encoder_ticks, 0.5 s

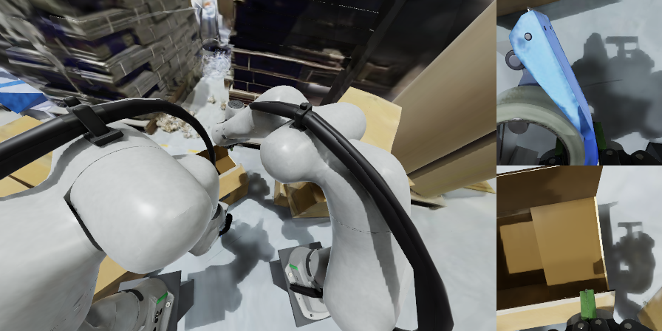R joints 29 43 -10 -97 12 148 -12, 664 -59 478, 13 5 -99, 44 -90 1, 0. L joints -46 40 -4 -154 -12 194 -56, 230 55 325, 0 0 -100, 34 -94 0, 28. Camera 78 -4 1163, 54 -17 -82, -17 -98 9
2378,2543,1940,943,2187,3727,1906,0,1528,2503,2003,296,1916,4255,1409,28

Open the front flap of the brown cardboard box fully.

2376,2589,1940,984,2186,3699,1910,0,1580,2357,2026,240,1933,4165,1443,0
